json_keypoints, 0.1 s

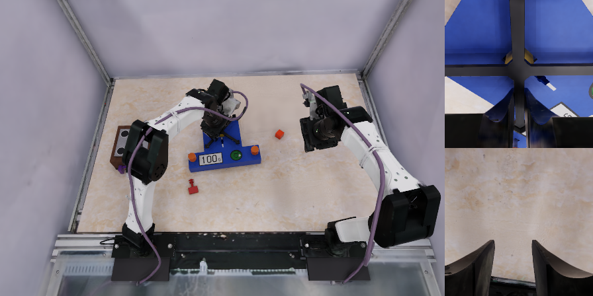R 281 -249 170, 39 7 -92, 19 -98 0, 40. L 385 75 72, 21 -21 -95, -63 -77 3, 10. Camera -169 10 967, 49 4 -87, 0 -100 -4
{"right": {"points": [234.4, -258.1, 280.3, 275.6, -219.8, 170.2, 287.3, -278.7, 170.4]}, "left": {"points": [359.7, 100.3, 186.5, 375.9, 63.6, 72.4, 394.7, 86.7, 71.5]}}

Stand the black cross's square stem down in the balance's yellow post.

{"right": {"points": [234.3, -258.1, 280.3, 275.7, -219.9, 170.2, 287.3, -278.6, 170.5]}, "left": {"points": [359.7, 100.3, 186.5, 364.3, 49.5, 72.9, 406.3, 100.9, 71.0]}}
